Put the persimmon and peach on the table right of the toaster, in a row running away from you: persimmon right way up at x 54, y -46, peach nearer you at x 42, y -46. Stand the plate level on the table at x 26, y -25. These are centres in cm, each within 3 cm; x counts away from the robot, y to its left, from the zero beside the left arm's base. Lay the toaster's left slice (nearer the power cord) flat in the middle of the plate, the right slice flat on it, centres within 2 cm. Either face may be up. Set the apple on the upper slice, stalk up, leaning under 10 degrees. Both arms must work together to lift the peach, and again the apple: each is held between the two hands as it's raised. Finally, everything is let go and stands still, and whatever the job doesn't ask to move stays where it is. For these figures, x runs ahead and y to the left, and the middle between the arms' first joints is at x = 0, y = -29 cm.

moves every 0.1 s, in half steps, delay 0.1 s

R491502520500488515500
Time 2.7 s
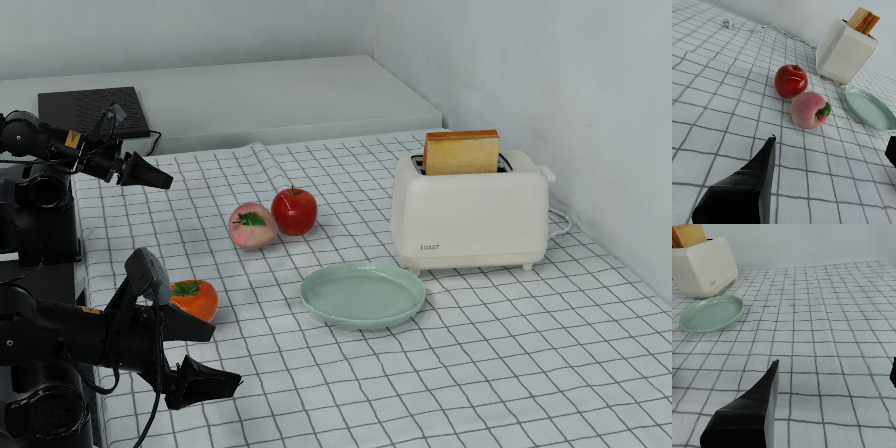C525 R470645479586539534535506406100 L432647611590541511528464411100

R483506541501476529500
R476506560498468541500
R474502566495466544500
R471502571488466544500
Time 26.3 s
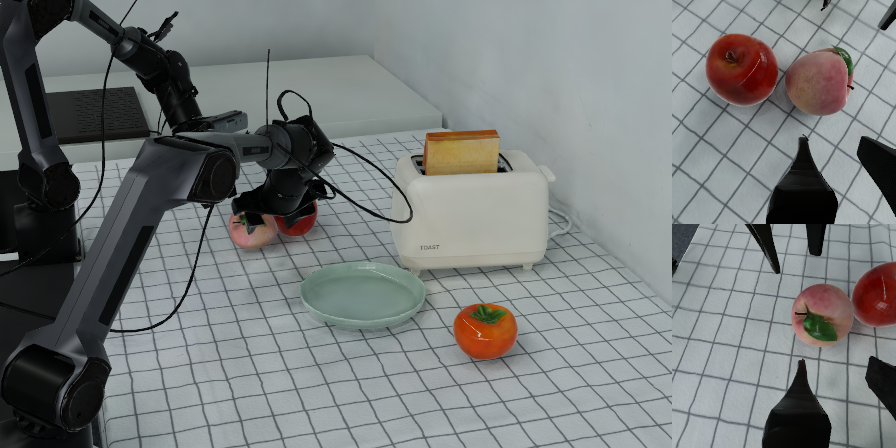C525 R472660597471577557590502543055 L453660624537587467437497422047

R496566532 L523566490
R496544530 L518550486
R495522528505500495500 L513532483
R493504525505500495500 L509518482
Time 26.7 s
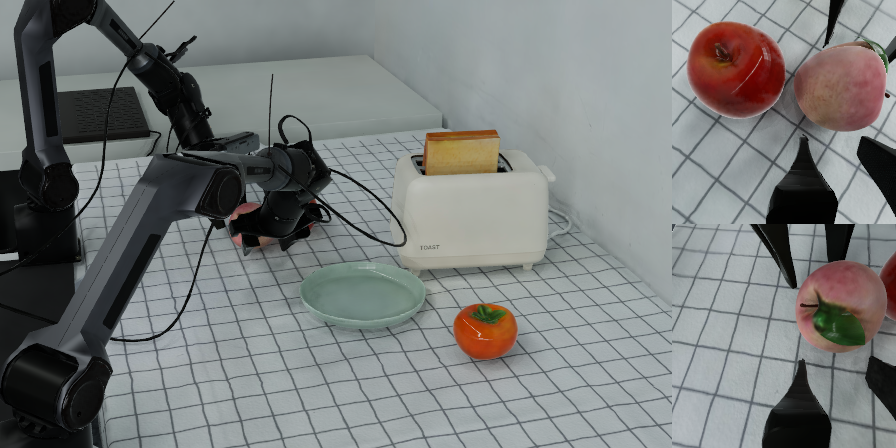C525 R470670600469578555590504544055 L458668622538587467437498422047

R494496523505502495500 L505512483
R493496519 L501510482
R494498515 L498508483
R491498510 L497508487
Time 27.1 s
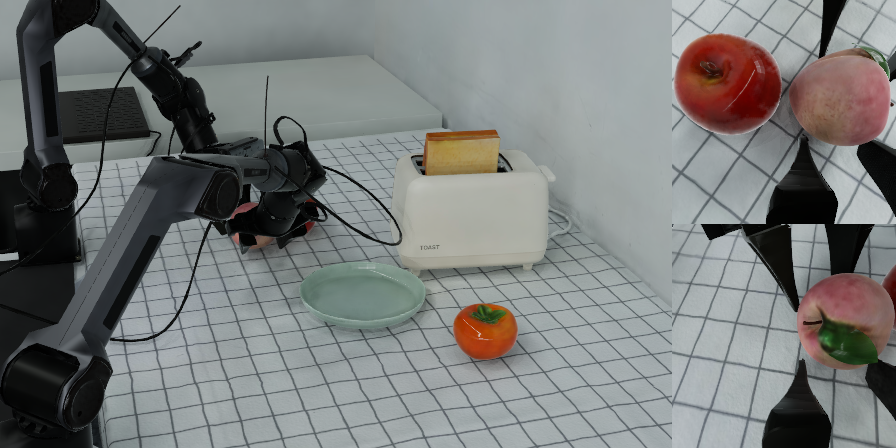C525 R469670603471577557590503543055 L459669620537587467436499423047

R492500508 L498506493
R490502506 L499504498
R491502504 L498504499
R491502504 L498504499
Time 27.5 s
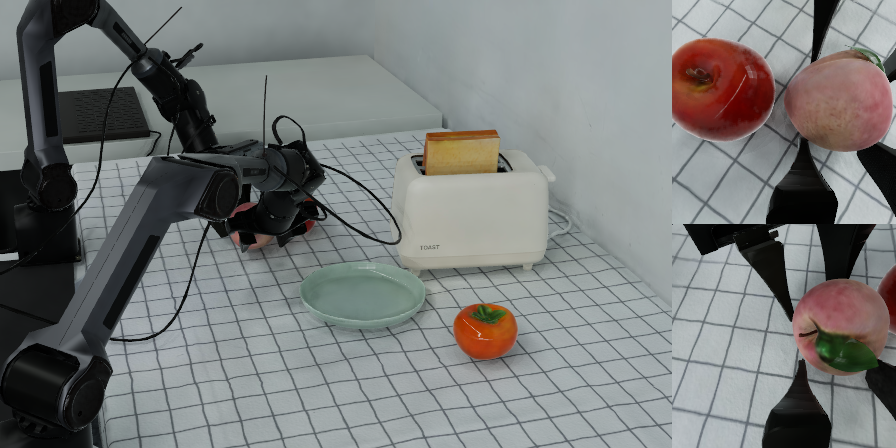C525 R469670604471577558591502542055 L459669619537587467435498424047

R493502504 L498504499
R493502502
R493502502
R494502500
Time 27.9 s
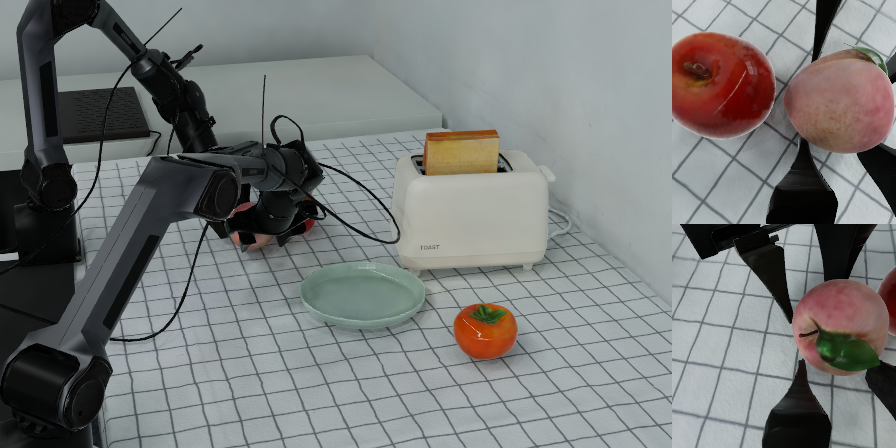C525 R469670604472577558591501542055 L459670619537587468437498422047

R494500500
R494500500
R496502499
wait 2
R498500501
hold
R498488499 L501486496
R501474496 L504472493
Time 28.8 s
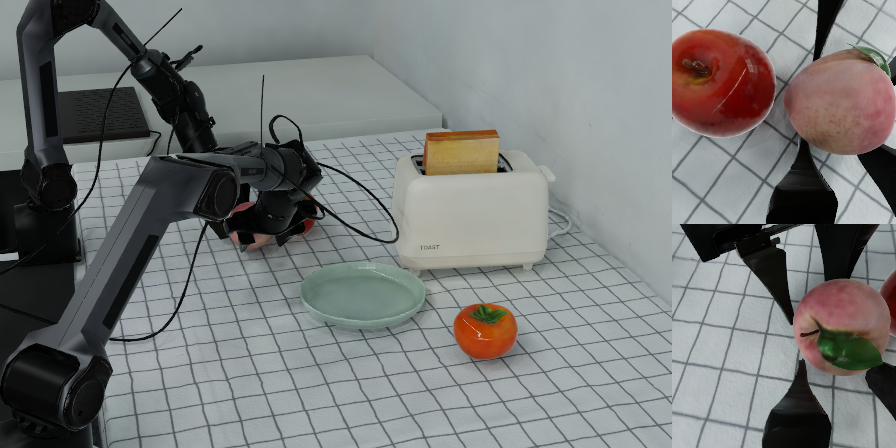C525 R469670605472577558591501542055 L459670619537587468437498422047

R502452492 L505452489
R503430488 L507436487
R507416487 L511428488
R508414486 L512428487
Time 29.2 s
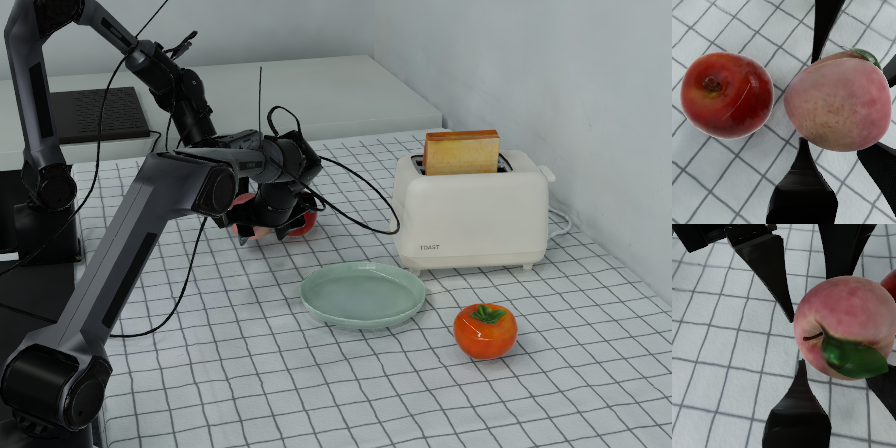C525 R469665603473578557591501542055 L459663617537587469438498421047

R505438489 L509450490
R502460494 L505472495
R501474498 L504488499
R502478501 L506492502
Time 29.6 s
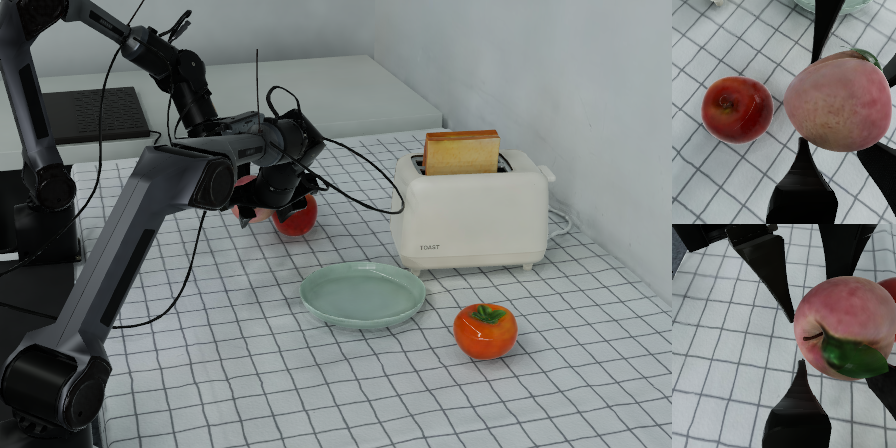C525 R470658602472578557591502542055 L460657616537587468438498421047

R502478501 L506492502
R502478501 L506492502
R502482501 L506494502
R502486501 L504496501
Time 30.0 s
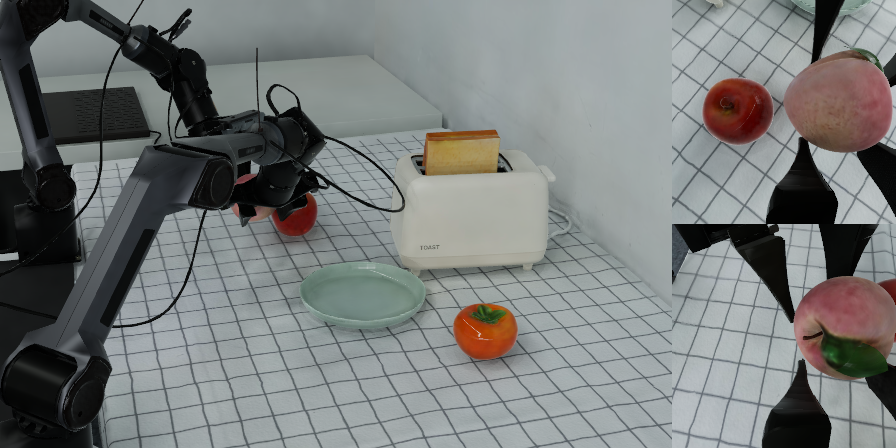C525 R470657602472577557591501542055 L460656616537587468438498422047

R499490502
R498496501
hold
hold
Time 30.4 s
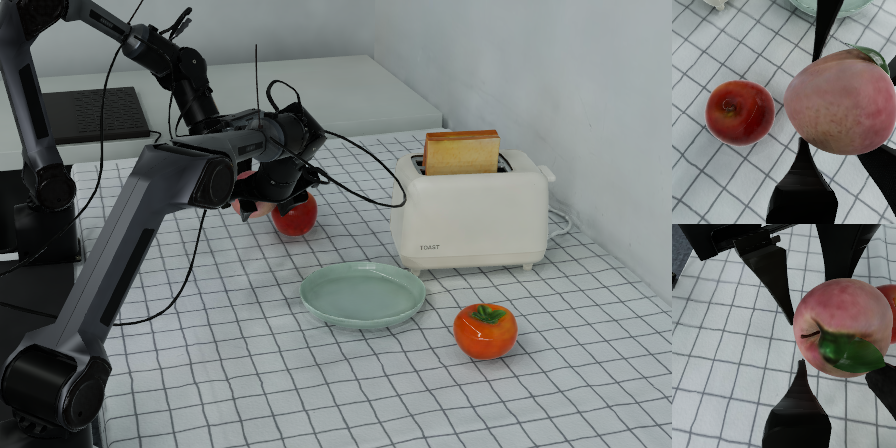C525 R470656602473577558591500543055 L461656616537587468437498422047

hold
R516504469499502502500 L521500468500502500500
R535506437499506502500 L539502438500506500500
R551508414500510500500 L555502415500508500500
R559510410501512498500 L565504410500508500500
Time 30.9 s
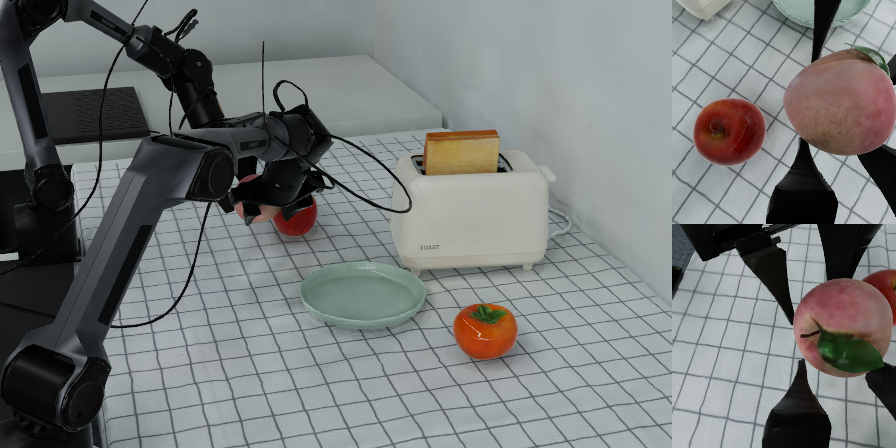C525 R473655595472577557591503541055 L464655609535587467434498425047

R561510409503512497500 L565504410500508500500
R560510406503512497500 L566504408501508498500
R560510404501510496500 L566506408501508498500
R562510405501512496500 L568506408501508498500
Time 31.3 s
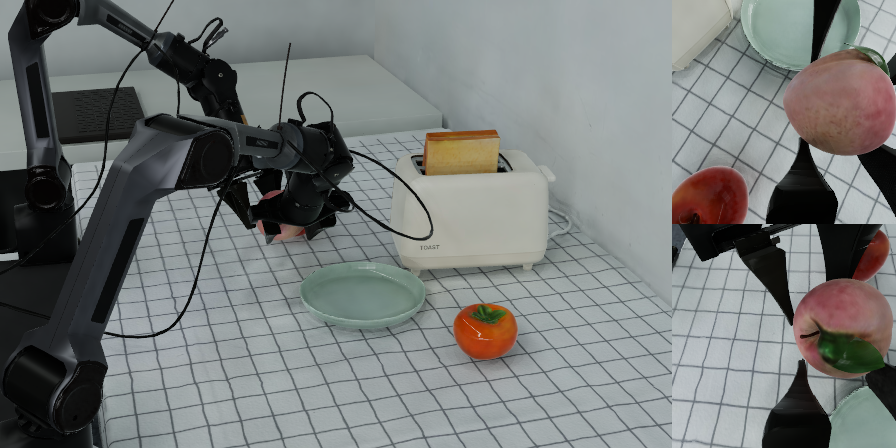C525 R482656579476577559594503535055 L474656593533587464430497429047

R562510405501512496500 L566504406501508498500
R563510403501512498500 L566504406502510499500
R563510401501512498500 L566504406502510499500
R559510400501512498500 L565504403501510498500
